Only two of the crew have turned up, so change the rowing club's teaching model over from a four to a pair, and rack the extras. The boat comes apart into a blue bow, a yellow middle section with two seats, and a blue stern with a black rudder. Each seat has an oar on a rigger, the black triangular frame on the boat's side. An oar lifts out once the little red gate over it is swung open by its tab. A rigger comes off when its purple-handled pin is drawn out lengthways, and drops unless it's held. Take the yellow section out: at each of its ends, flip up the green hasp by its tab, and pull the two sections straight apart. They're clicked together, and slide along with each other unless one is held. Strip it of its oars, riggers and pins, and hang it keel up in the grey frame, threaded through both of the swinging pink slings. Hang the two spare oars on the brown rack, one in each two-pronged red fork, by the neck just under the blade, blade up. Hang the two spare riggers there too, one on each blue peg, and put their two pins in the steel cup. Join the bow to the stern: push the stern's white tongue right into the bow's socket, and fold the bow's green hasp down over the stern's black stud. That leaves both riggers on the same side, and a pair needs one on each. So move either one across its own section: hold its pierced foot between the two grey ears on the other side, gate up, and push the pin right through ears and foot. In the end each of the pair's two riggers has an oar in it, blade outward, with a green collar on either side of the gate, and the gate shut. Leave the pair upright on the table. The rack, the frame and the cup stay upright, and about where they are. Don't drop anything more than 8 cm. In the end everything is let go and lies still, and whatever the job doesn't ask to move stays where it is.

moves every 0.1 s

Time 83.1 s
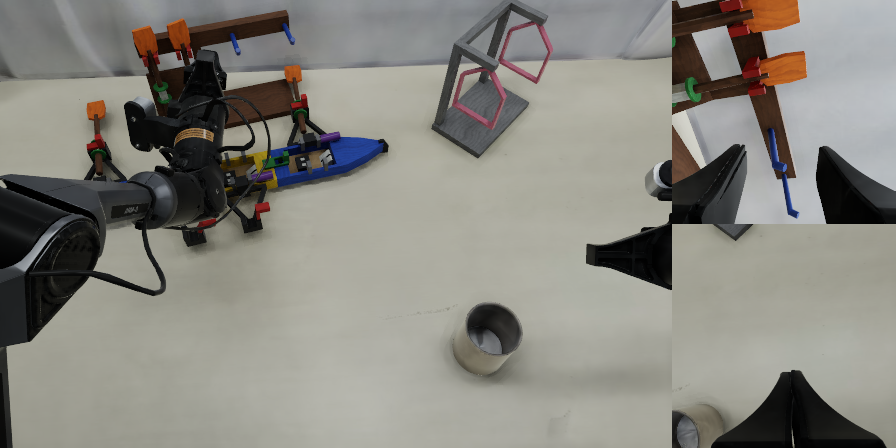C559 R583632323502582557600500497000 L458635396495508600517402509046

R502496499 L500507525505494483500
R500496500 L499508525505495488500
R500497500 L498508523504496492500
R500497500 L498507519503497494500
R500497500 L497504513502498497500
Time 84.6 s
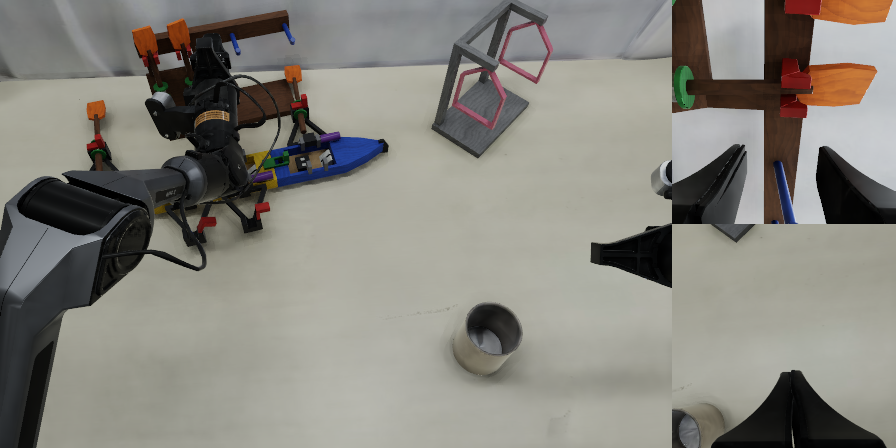C559 R584631323501582557600501497000 L458641411488500599499400500046

hold
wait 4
L499500508
L499499515
L498500520
L497502521
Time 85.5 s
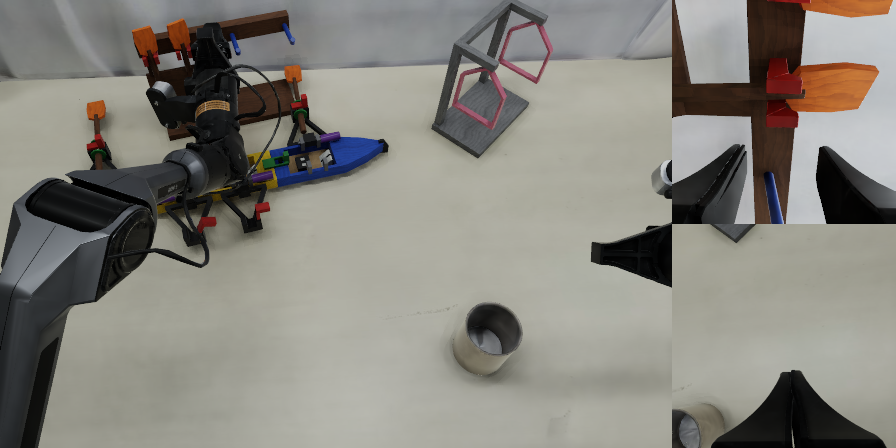C559 R584631323501582557600501497000 L457639416488497599500400497046

L497504520
L497505518
L498504512
L499504506
L500504502
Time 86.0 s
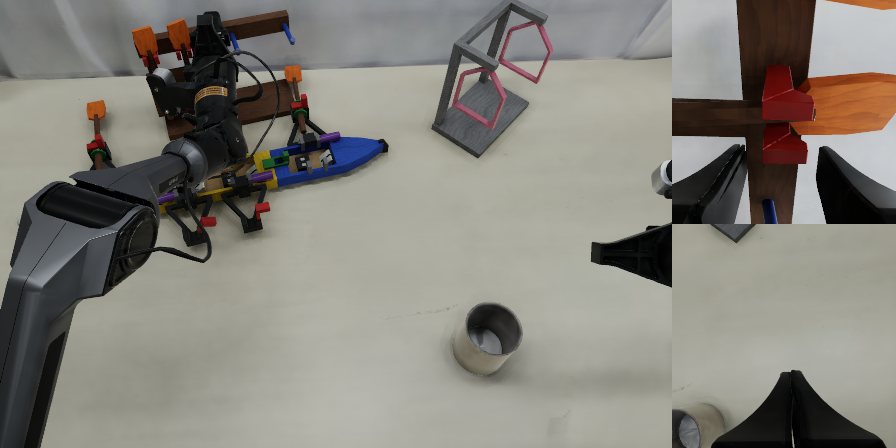C559 R584631323501582557600501497000 L456639422488498599500400498046

L500504501
L500504501
L500503500498500500469
L500502500499500500469
L500502500499500499482
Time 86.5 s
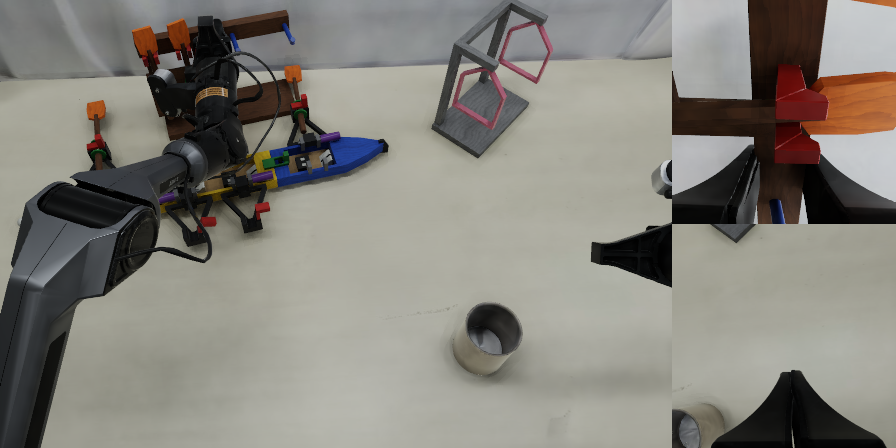C559 R584631323501582557600501497000 L457641422488499599500400499028

L500500500499500499488
L500500500499500499488
L500500500499500499488
L502500497499503500490
L504500495500506500490
L503500495500505499490
L504500494500506500490
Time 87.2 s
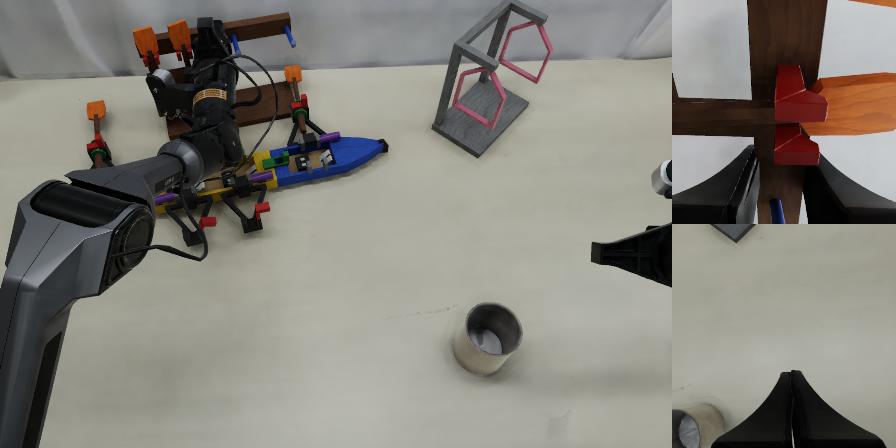C559 R584631323501582557600501497000 L457641421492499600500400499028

L505500493500507500490
L504500494500506500490
L504500493500507500490
L505500492500507500490
L504500493500506500490
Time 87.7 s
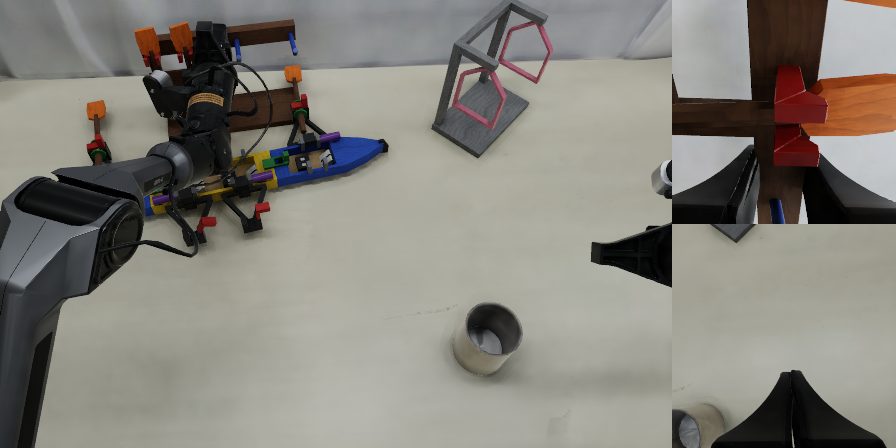C559 R584631323501582557600501497000 L459641419501500600500400500028

L502500495500504499490
L501500497
L501500498
L500500498
L500499498
L500500498
L500500498
L500500498
L500500498
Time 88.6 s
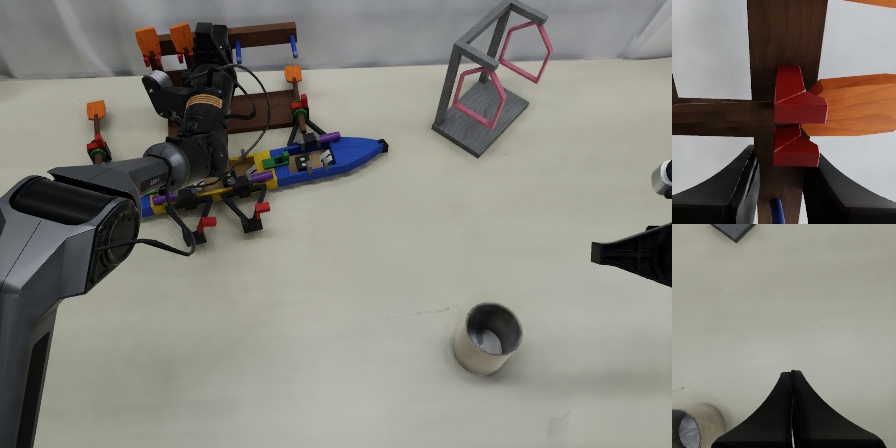C559 R584631323501582557600501497000 L459641418503500600500400500028

L500499498
hold
hold
hold
L500500499500500500520
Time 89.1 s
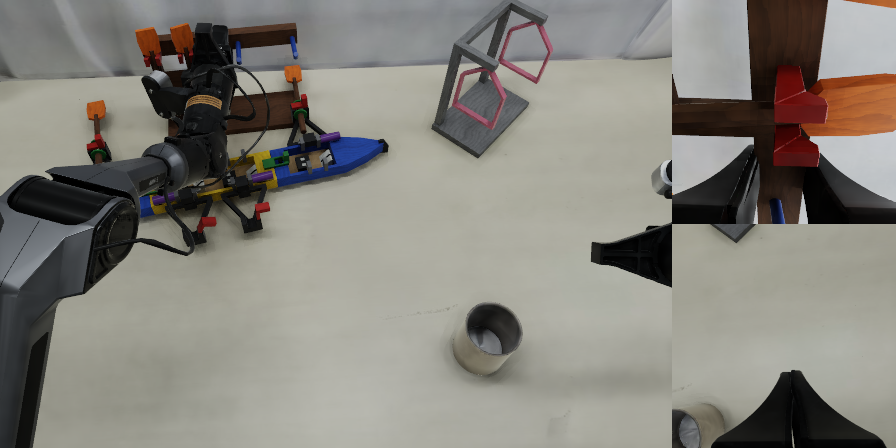C559 R584631323501582557600501497000 L459641418504500600500400500031

L500500499500499500520
L500499500500499500514
L500497500
L500497500
L501497500
L501496501
L500496490
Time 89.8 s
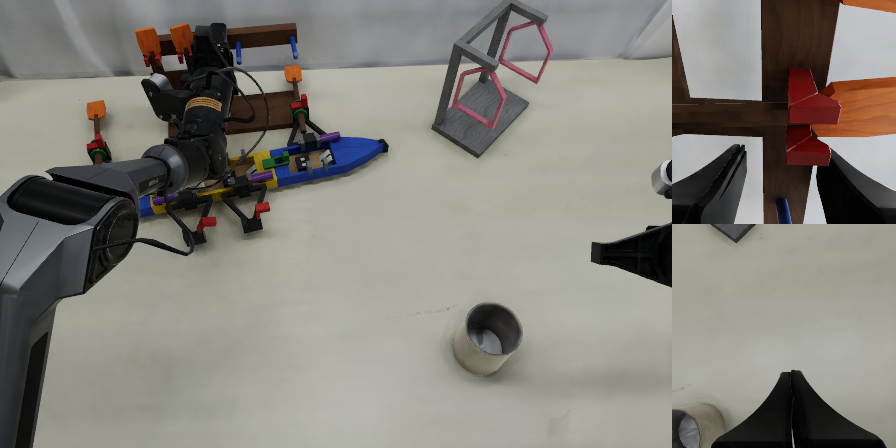C559 R584631323501582557600501497000 L459642417504501600500400501047

L499497479
L497496469
L498494465
L497488463499500501500
L494484462497501501500
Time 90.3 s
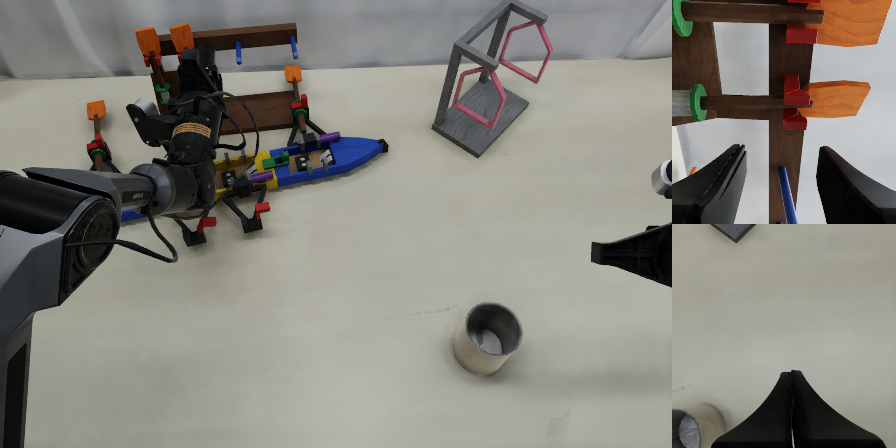C559 R584631323501582557600501497000 L456641404502504600500400504047

L493483465496501502500
L490487465491501500524
L487493463486501500524
L490498471487502499512
L489504475484502498500
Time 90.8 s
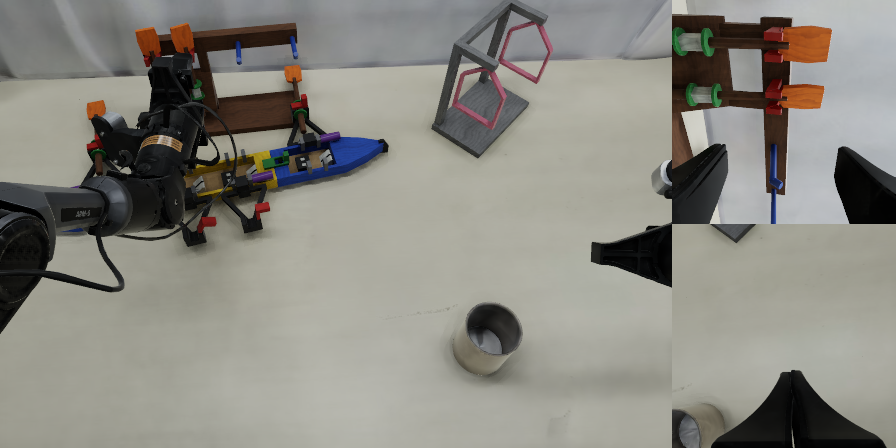C559 R584631323501582557600501497000 L451635389504517598499401517070

L488508476480502496500
L488512475476501495500
L487514475475501495500
L488516476475501495500
L487518476475500495500
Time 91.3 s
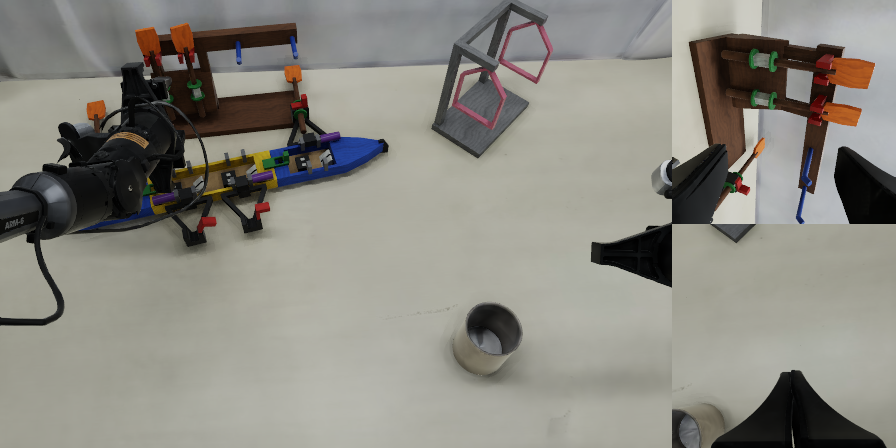C559 R584631323501582557600501497000 L445639379506546589492412546070

L487520477474500495500
L488519478475500495500
L488519481475499495500
L488518483475498495500
L488518484475498495500
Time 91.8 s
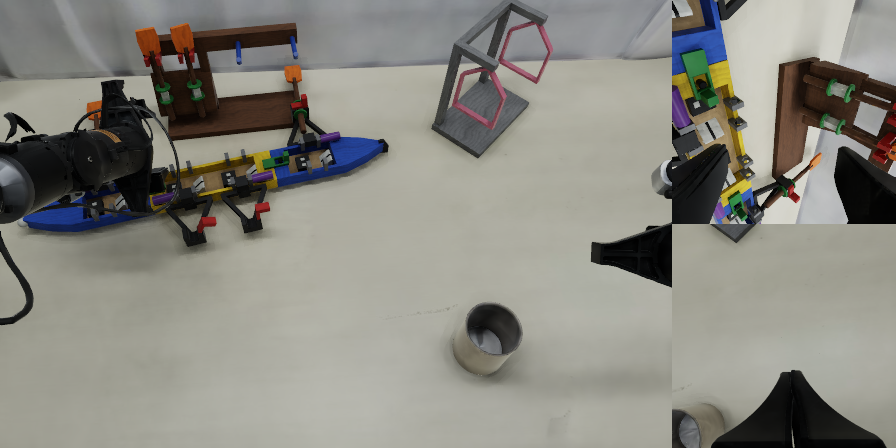C559 R584631323501582557600501497000 L439647371509573568484434573070

L488519484475498496500
L488522485475499496500
L488524486474498496500
L488525487474497496500
L489525489474497496500
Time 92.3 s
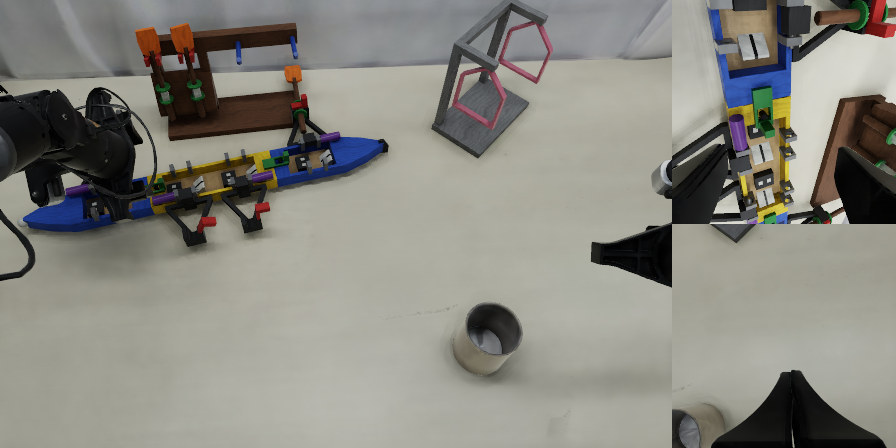C559 R584631323501582557600501497000 L434654366511591541478462590070

L489523492475498496500
L490520494478499497500
L492517495482499497500
L495512496487500498500
L497509499490500498500
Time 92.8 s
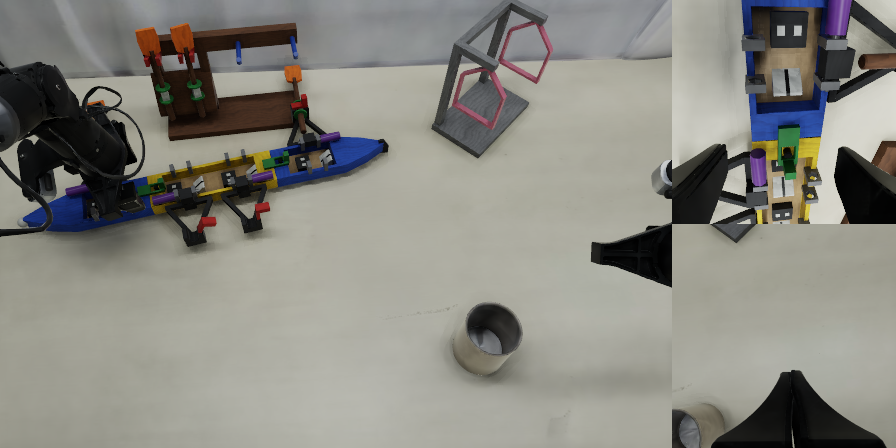C559 R584631323501582557600501497000 L430661365514597519474485595070

L497507502491500499500
L497507503491500499500
L497508502491500499500
L497508502491500499500
L497507501492500499500
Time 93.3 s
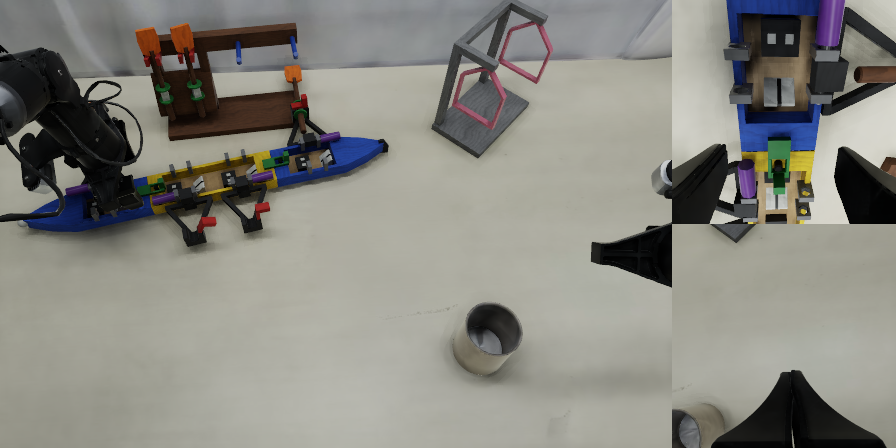C559 R584631323501582557600501497000 L428664367515598510473494596070

L498504500494500499500
L500503498496501499500
L501502498497501499500
L501502498
L501502498
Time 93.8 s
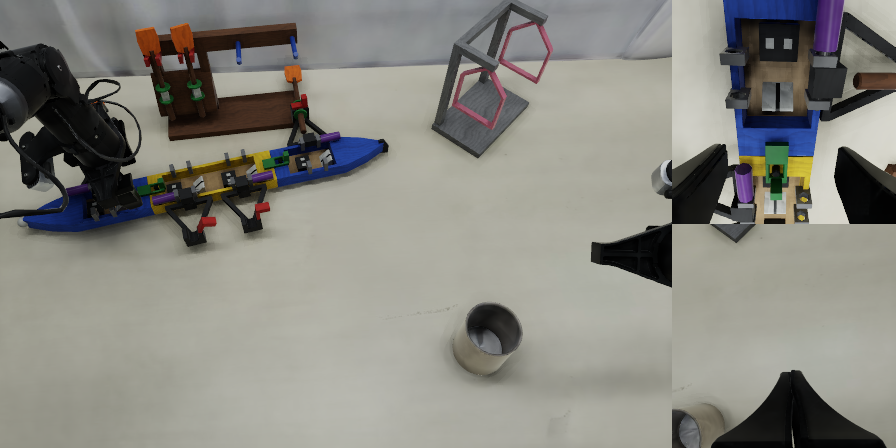C559 R584631323501582557600501497000 L428664367516598508473497596070

L501502498
L501501498
L501501498
hold
hold
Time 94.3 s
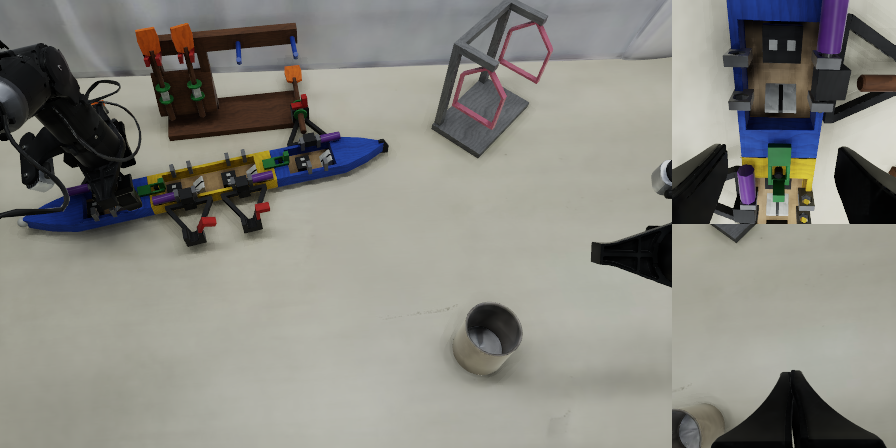C559 R584631323501582557600501497000 L428665367516599506473498596070

hold
L501508500
L502515500
L504520502499499500500
L505523502
L505523502
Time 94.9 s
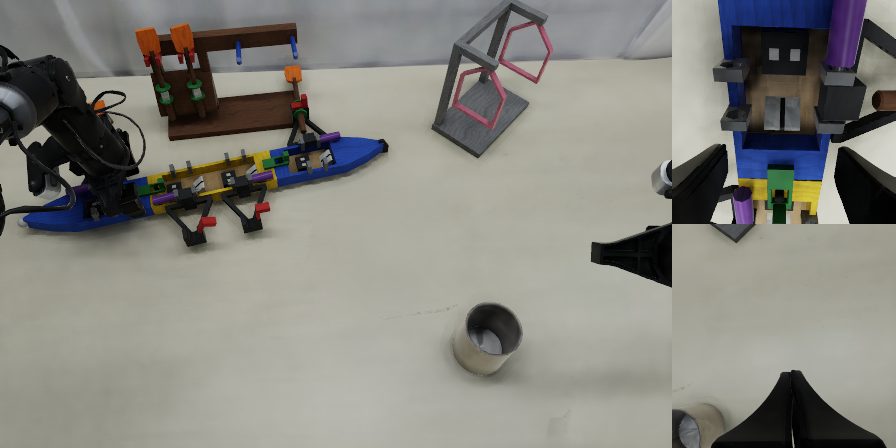C559 R584631323501582557600501497000 L427670367516599504473500596070

L506522502
L506514501
L504509500
L503505499
L503503499
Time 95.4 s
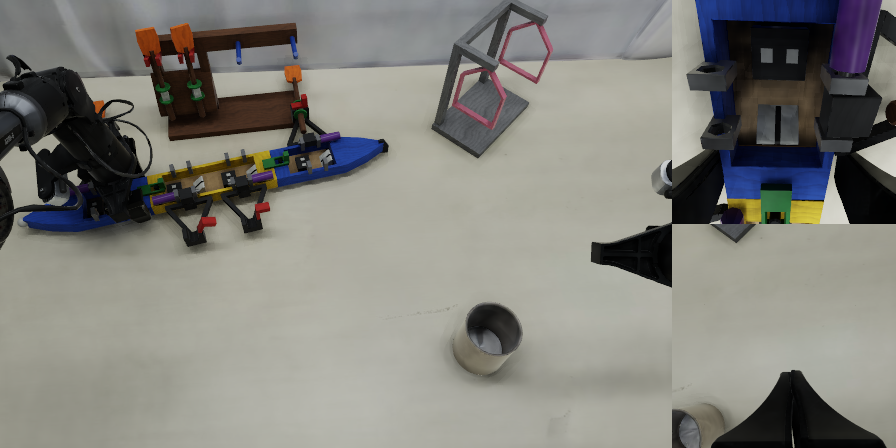C559 R584631323501582557600501497000 L428674368515599505473499596070

L503503499500499499475
L503503499500499499475
L503503499500500499487
L503503499500500499488
L503503499500500499488
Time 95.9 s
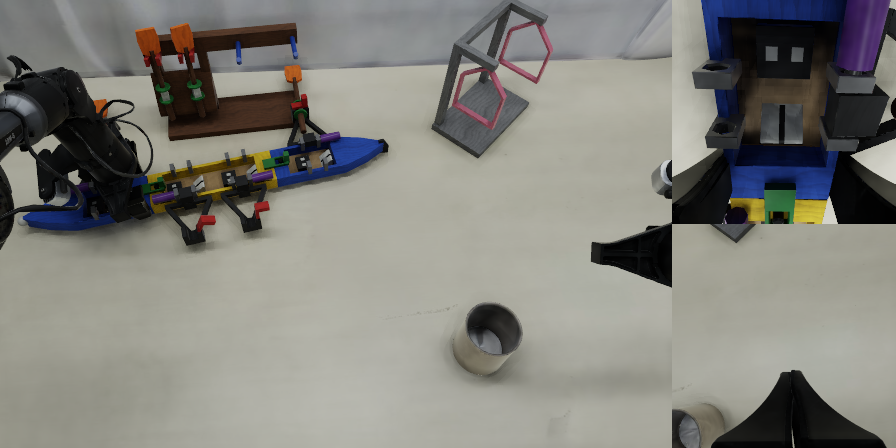C559 R584631323501582557600501497000 L428674368515599505473499596058

L504503499500499499488
L506503491500501499490
L508503483
L509504476499502499490
L511504471497503499490
L512504468496504499490
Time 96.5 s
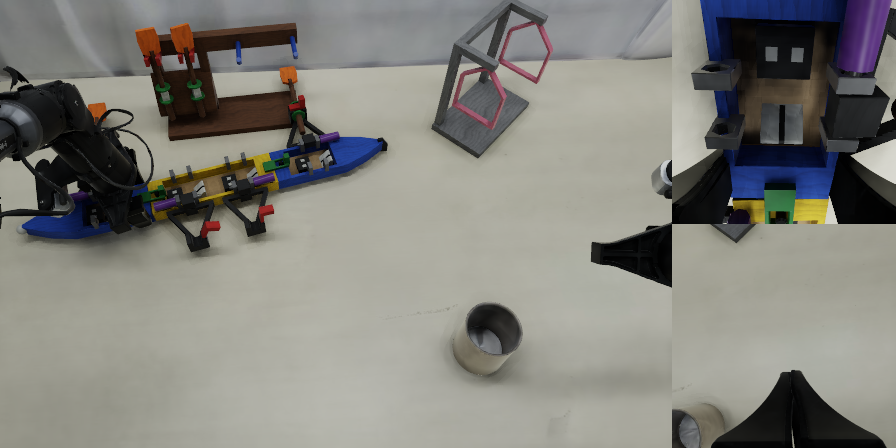C559 R584631323501582557600501497000 L429674363516598508473496596058

L513505467496505500490
L514505466496507500490
L515504466496508500490
L517504465496509499490
L519504466496510499490
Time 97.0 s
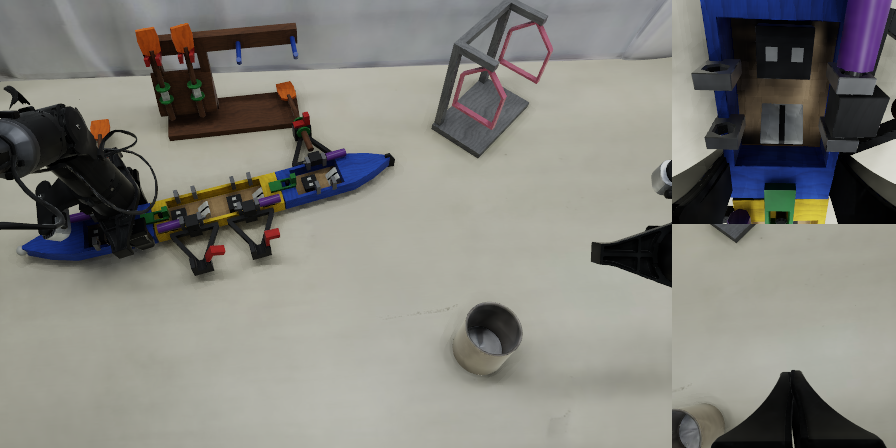C559 R584631323501582557600501497000 L432674354516598508475496597058

L522504468496510500490
L525504470496510500490
L530504473496510500490
L533504476496510499490
L535504481497510499490
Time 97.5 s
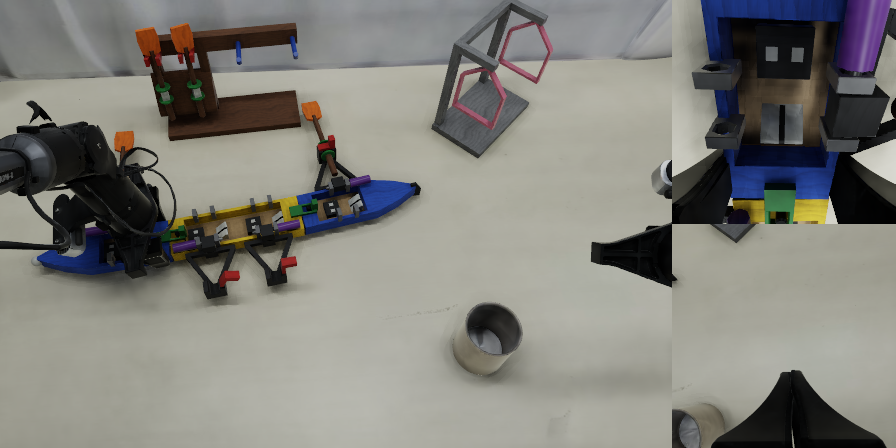C559 R584631323501582557600501497000 L440674347516599506482497598058

L536504485497510499490
L537503487497509500490
L538503488497508500490
L538503489498507500490
L537503490498508500490
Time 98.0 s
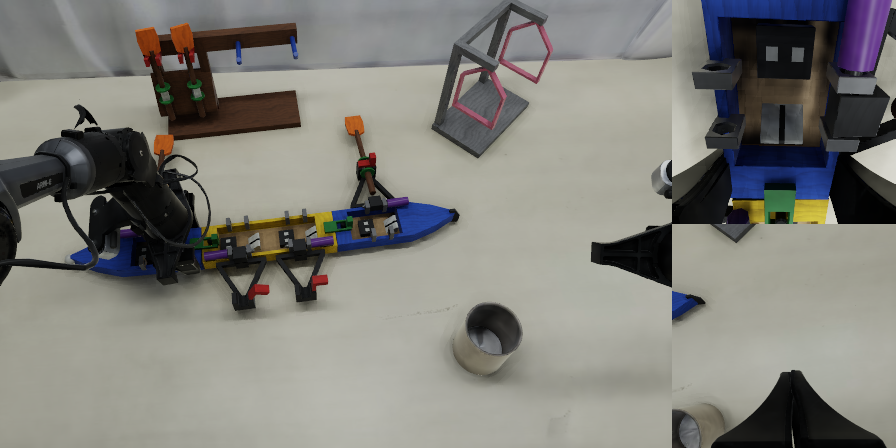C559 R584631323501582557600501497000 L451674345516599503489498599058

L536503492498508500490
L535503493498508500490
L526503493498506500490
L524503493498505500490
L523503493499505500490
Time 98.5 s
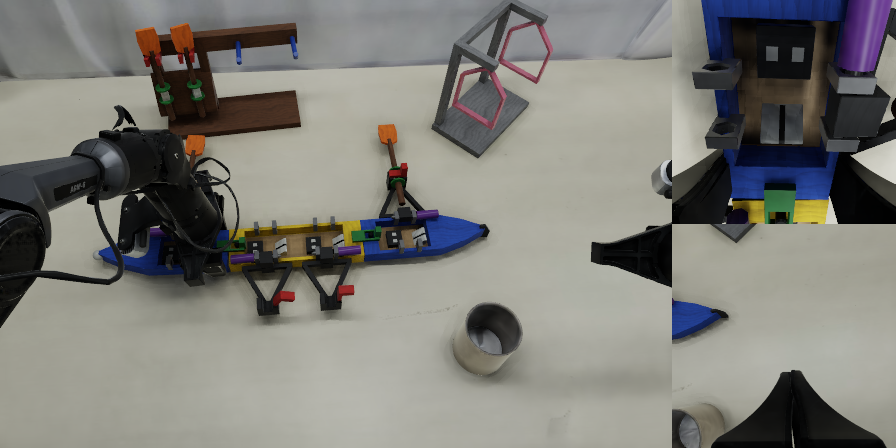C559 R584631323501582557600501497000 L461674344516599502495499600058

L524503493499505500490
L521502494499505500490
L519502495499505500490
L517503495499504500490
L517503495499504500490
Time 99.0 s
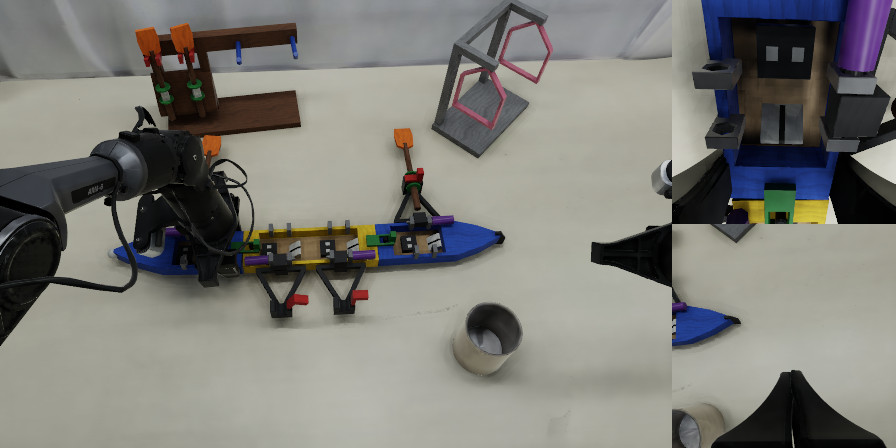C559 R584631323501582557600501497000 L466674344517599501498499600058

L517503494499504500490
L518502495499504500490
L516502495499504500490
L513502495499504500490
L510503495499503500490
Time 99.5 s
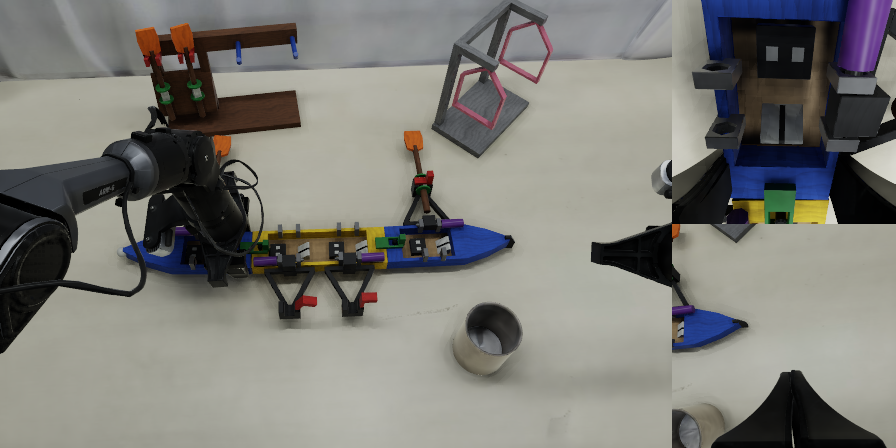C559 R584631323501582557600501497000 L469674343517599501500499600058

L509503495499503500490
L509502495499503500490
L509502495499503500490
L509503495499503500490
L509503495499503500490
L509502495499503500490
L509503495499503500490
L509503495499503500490
L509502495499503500490
L509502495
L509503495
L509502495
L509503495499503500490
L509503495499503500490
L509502495499503500490
R488504500498494499500 L507502496500501500490
R475508500497487499500 L505501497500499500490
R465512499496481498500 L503501498500497500490
R461514498496478497500 L501501499500496500490
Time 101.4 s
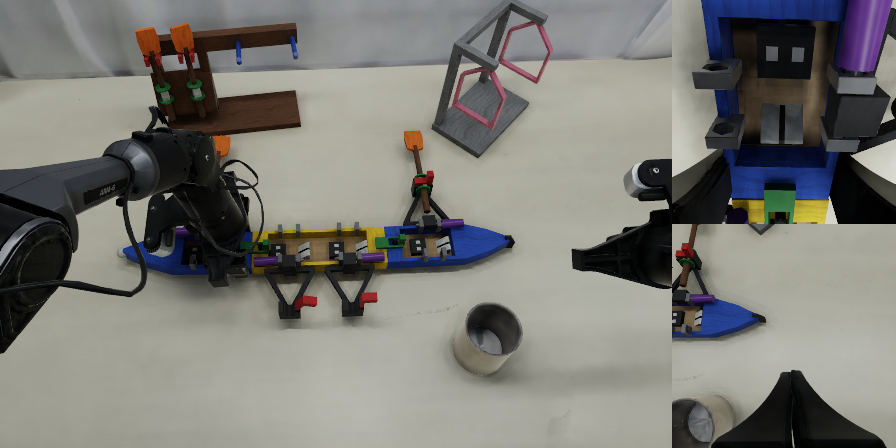C559 R576632324495583556599499510000 L469674343516599501498500600058

R459516497495477498500 L501501499
R458517496495477498500 L501501498
R458517496495477498500 L501501498500499500514
R459517496495477498500 L501501498500499500513
R459516497495477498528 L499490498500499500509
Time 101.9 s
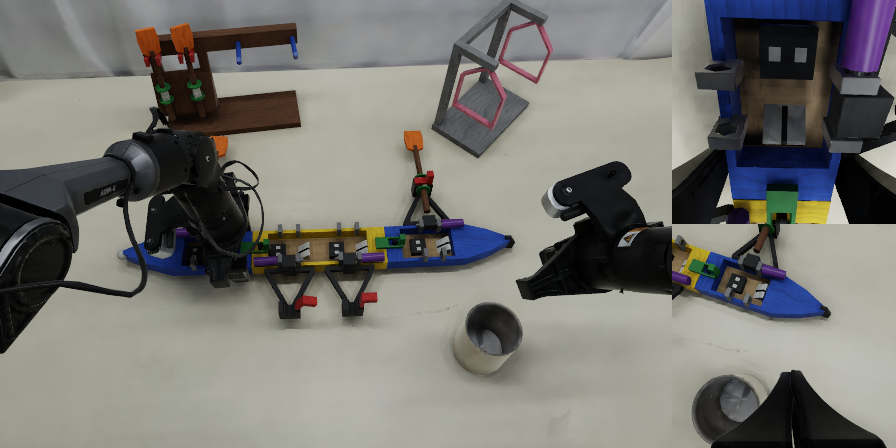C559 R561638322482587546592498539000 L469674343516599500497500600069

R458515498496476497528 L497478499
R457513499497476497519 L497468499501499497500
R457512499498477498500 L497462498501500494500
R457512500498477498500 L498464498502500488500
R456511500498477498500 L502468498503500482500
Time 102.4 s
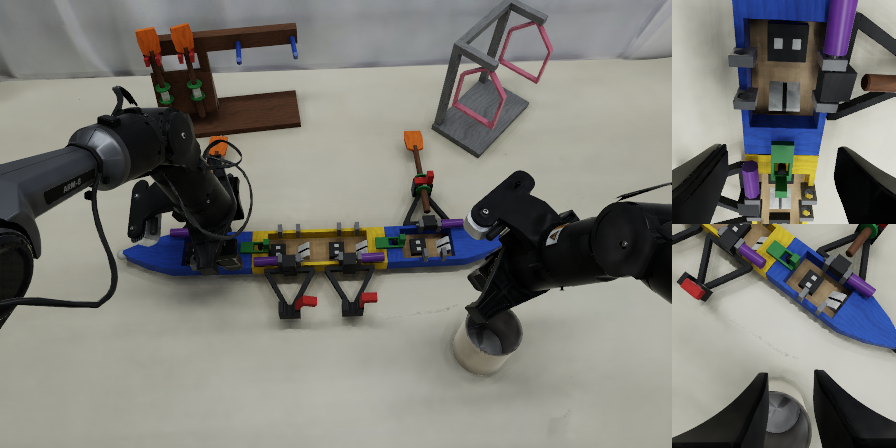C559 R543645321471591531572499570028 L468663343524597503496498600069

R470507501500484499500 L504479497502500486500
R469507500500485499500 L506483494503501485460
R465509500500483499500 L508482493504500483460
R470507500500486499500 L508485494504501486463
R468508500500485499500 L509493494503500485482
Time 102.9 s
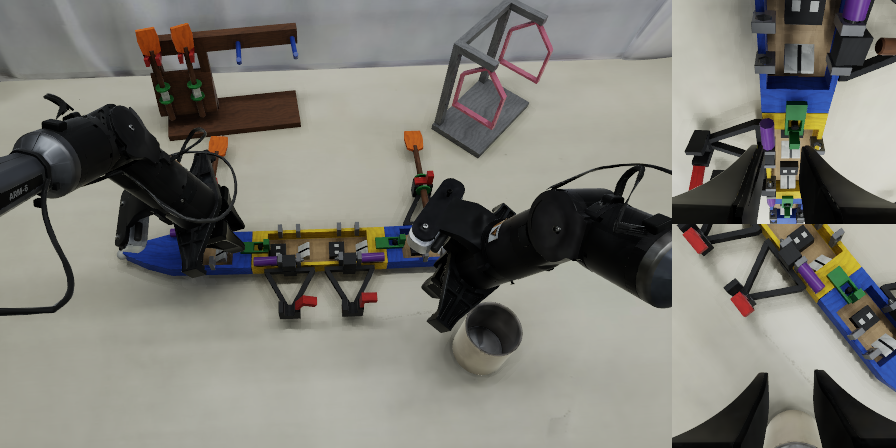C559 R530649321467592521554500584028 L470657340544590504497497600022

R464510500501483499500 L512502491502500484494
R468509499501485500500 L511504492501500486500
R466509499501485500500 L509509495500500491500
R462509499501484500500 L506516497497499495500
R465508500502485500500 L503518498496499498500
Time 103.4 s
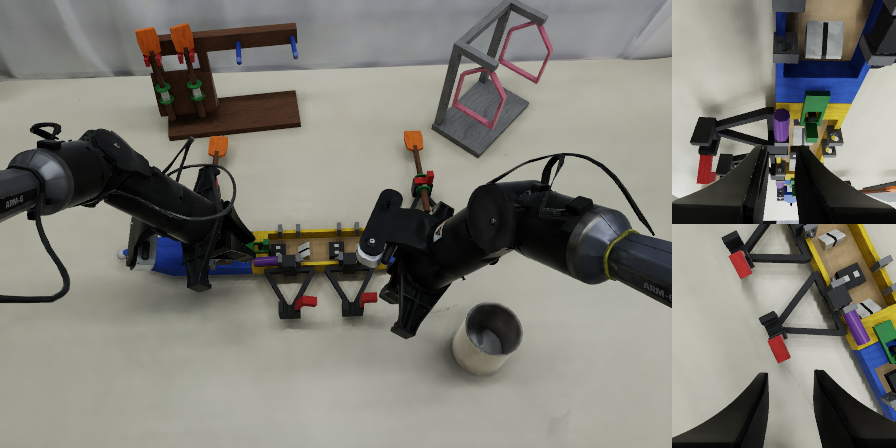C559 R517653320464592513535500594028 L474660337557582503497498600019

R464509499502485500500 L501513498497499499500
R461510499503484501500 L500505500
R462510499503485501500
R464509499503486501500
R467508499503487501500
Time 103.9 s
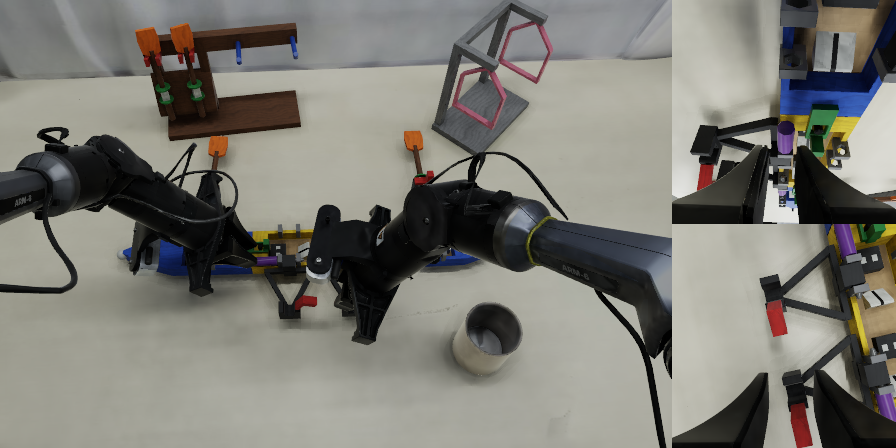C559 R504658320462592508517499599028 L474662337557582502497500600019

R470506499503489502500
R475505499502490502500
R480503499502493501500
R483503499502494501500
R486502498502495501500
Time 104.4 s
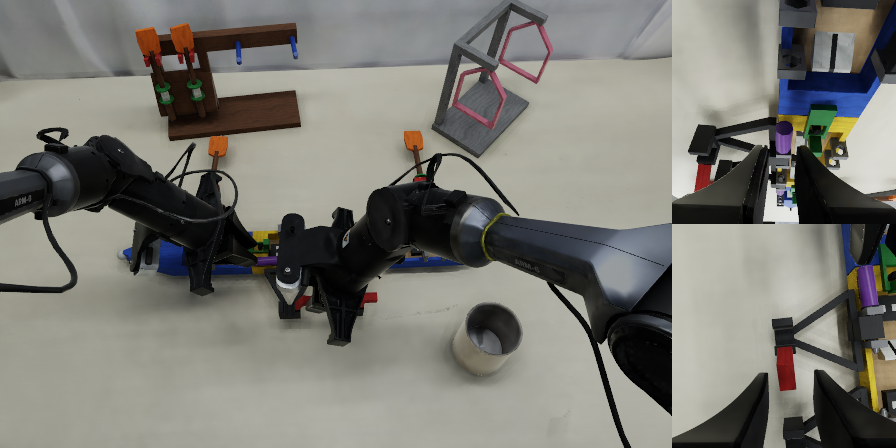C559 R494661320460592505504497600028 L474662337557582502496500600019

R488502498502495501500
R488501498502496501500
R488501499502496501500
R488501499501496501500
R490500499501497501500
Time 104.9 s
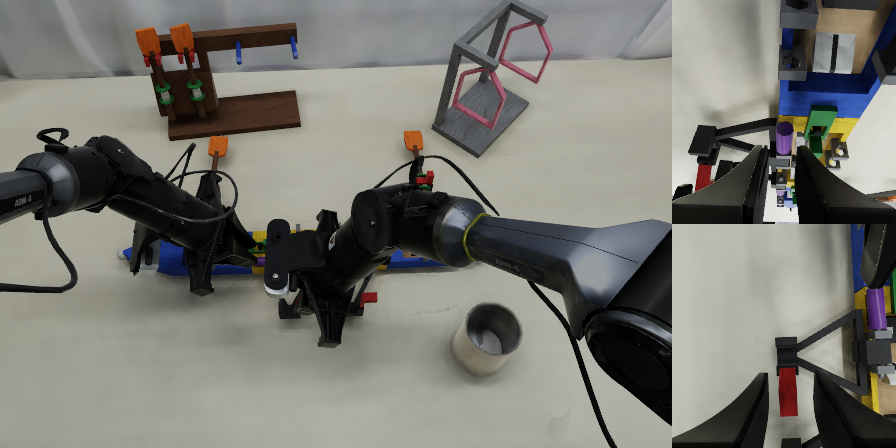C559 R491662320459591504499495600028 L474662337557582502496500600019

R493499498
R496499497
R497499498
R497499498
R497499498
R498499498
R498498498
R498499498
R498499498
R498499498
R498499498
R498499498
R499499499
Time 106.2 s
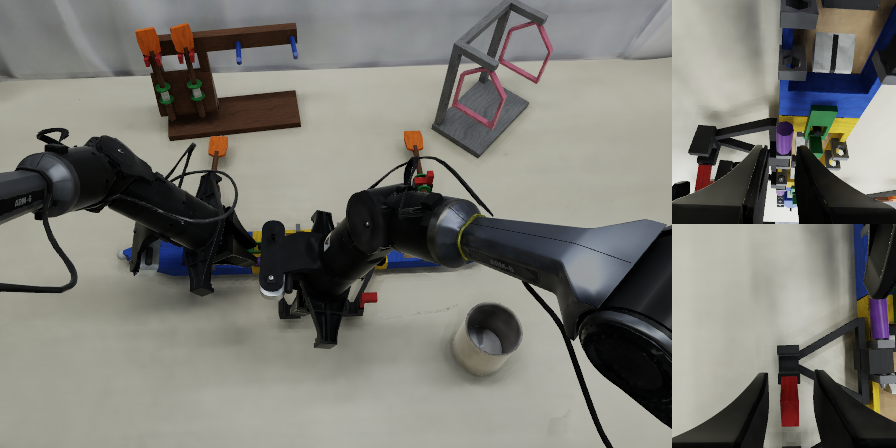C559 R489662320459591503497495600028 L474662337557582502496500600019

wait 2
R496505500 L504505500
R493511500 L506509501
R492514500 L508511501
R494511501 L507508500
R494508502 L507506500
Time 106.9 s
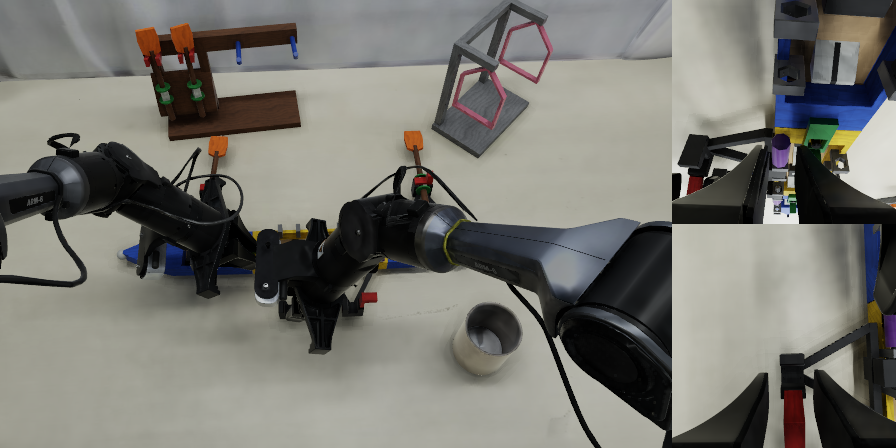C559 R488666319459591503497496600028 L475665338557582503495501600019

R494506502 L506505500
R494507502 L507505500
R495507501 L507505500
R495507501 L507505500
R495506501 L506505500
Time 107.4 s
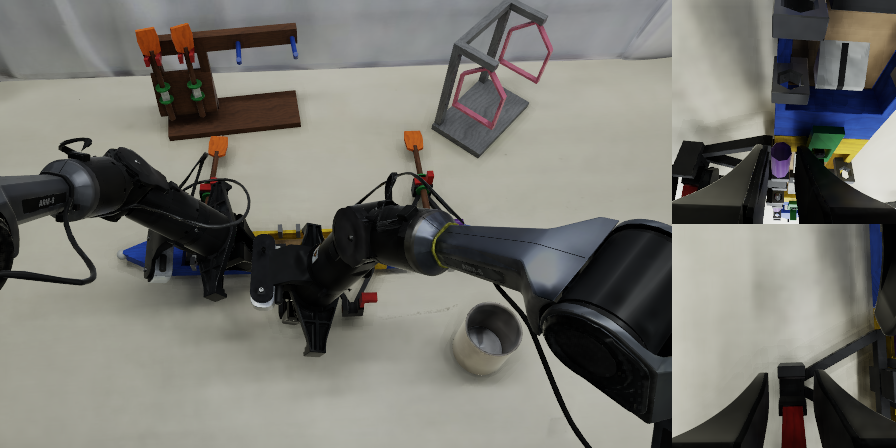C559 R486670320459591503497496600028 L476668338557582502495501600019

R496504501 L505503500
R497501501 L504501500
R498500501 L503499500
R498499501 L503499500
L502499500
L502499500
L502499500
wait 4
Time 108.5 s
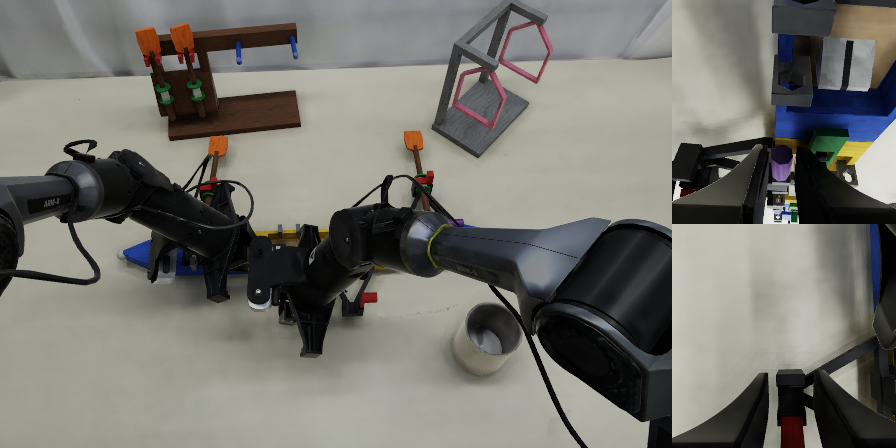C559 R485670320459591503497495600028 L477668337557582502495501600019

R500500500500500501479 L501499500501500500481
R500500500500500501479 L500500501501500500481
R501501500500500500491 L500500500500500500488
R502501500500500500493 L500500500500500500489
R502501500500500500493 L500500500500500500489
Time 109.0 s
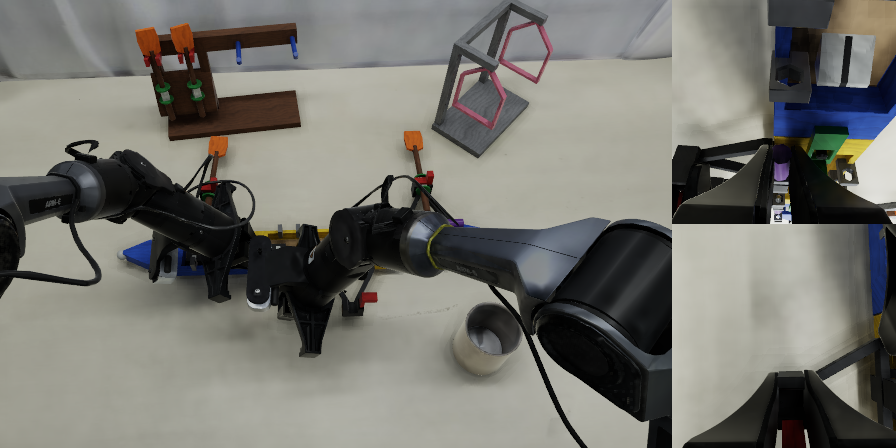C559 R485670320458591503497495600016 L478668338557582503495500600012

R502501500500500500493
R502501500 L494499499
R502501500 L488499499
R502501500 L483500498
R502501500 L479500498
R502501500 L484499498
L485499498
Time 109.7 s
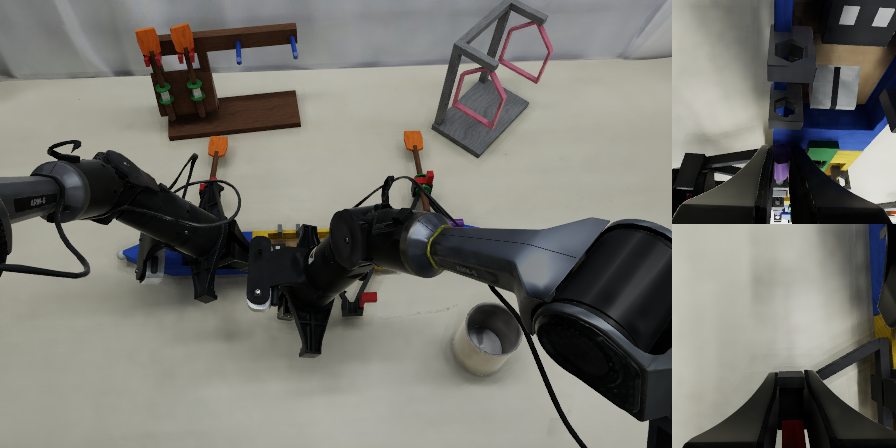C559 R485670320458591504497495600016 L473668338558582503495500600012

L485500497
L485500497
L488500498
L488500498
L488500497
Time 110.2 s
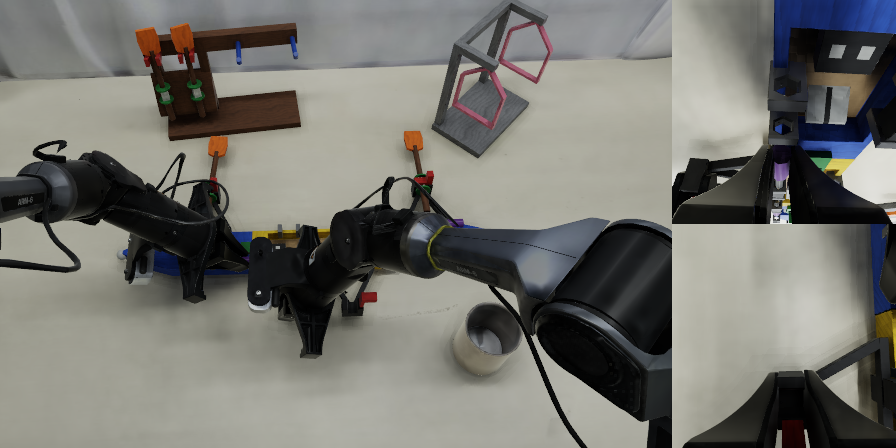C559 R485670320458591504497495600016 L470668338558582503495500600012

L487499497
L487500497
L490500496
L493499497
L496498497
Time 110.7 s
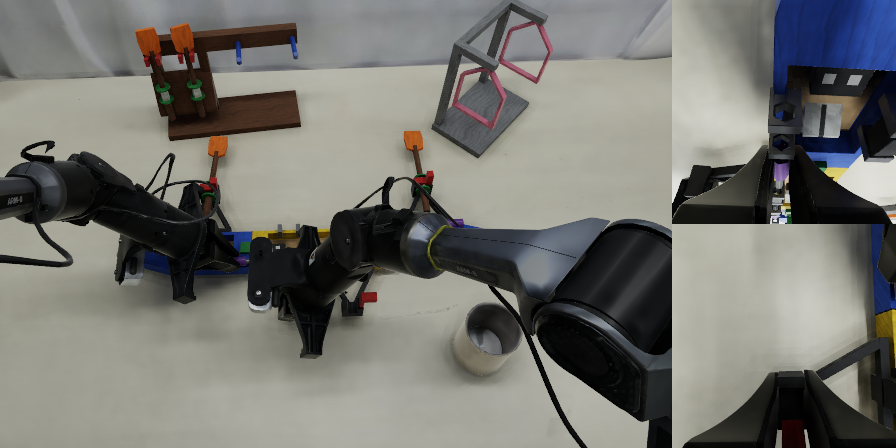C559 R485670320458591504497495600016 L467669338557582503495500600012

L497498497
L497498497
L497498497
L497498497
L499499498
L499500498
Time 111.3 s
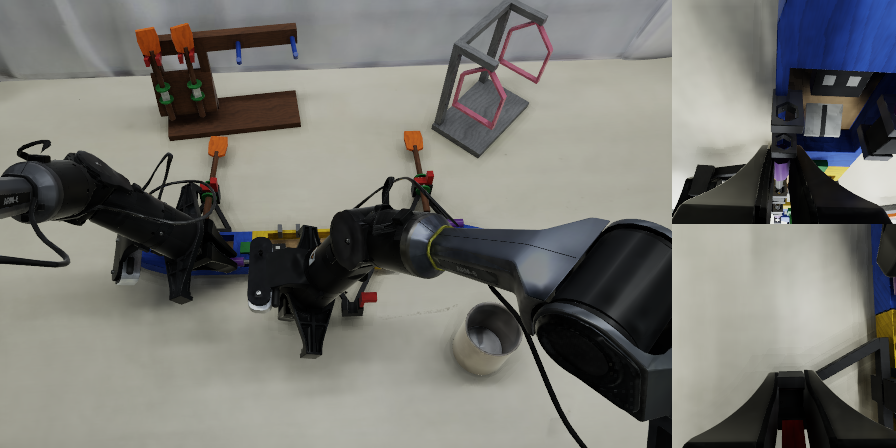C559 R485670320458591504497495600016 L466668337557582503496500600012

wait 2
R501499500 L500488499
R501499501 L500476499
R501491497 L503465500502503501490
R500483494 L505460503505505502490
R500477492 L509463503509510505490
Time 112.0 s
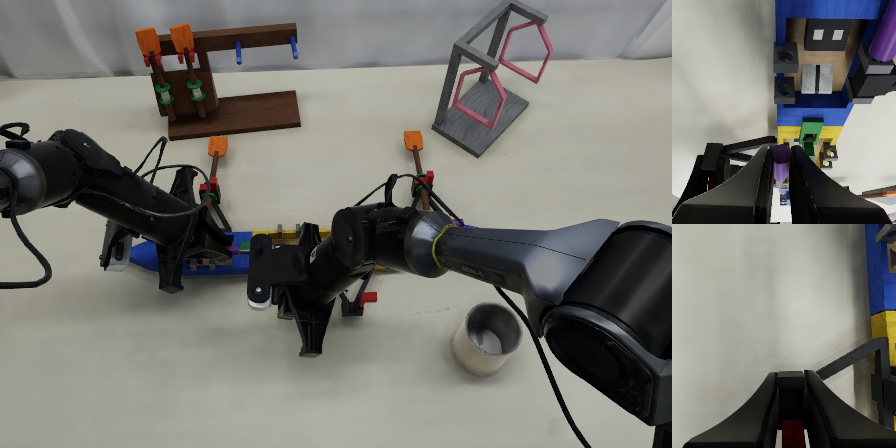C559 R485667319457590504498495600016 L466658337556583503500496600012

R501475491 L513468502512514506490
R505474496501500500490 L517474500513517507490
R509473501502502500490 L519477500513518508490
R515471511504504502490 L519480500512517507490
R519469519506506504490 L517482500511515506490
